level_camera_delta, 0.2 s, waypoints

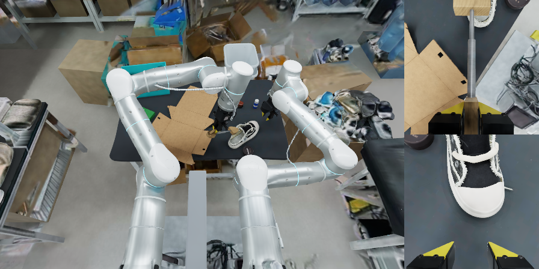R 407 1165 863, -12 99 -6, -49 -1 87, 37. L 54 1020 664, -26 95 -15, 50 0 -87, 14. Camera 1266, -2 85 53, 100 2 0

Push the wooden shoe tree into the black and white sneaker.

R496499505500495500499 L503501487499495500486
